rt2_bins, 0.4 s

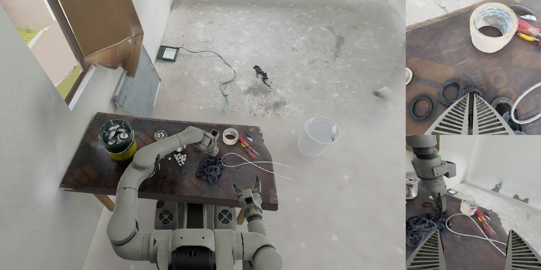R 368 -255 177, 93 2 -36, 13 -94 30, 119. L 607 -106 34, 33 -19 -92, -50 -87 1, 5. Camera -146 -13 1354, 55 -2 -83, -1 -100 2

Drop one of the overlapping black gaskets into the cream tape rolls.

0 128 128 128 128 128 128 2 129 127 121 128 128 128 245
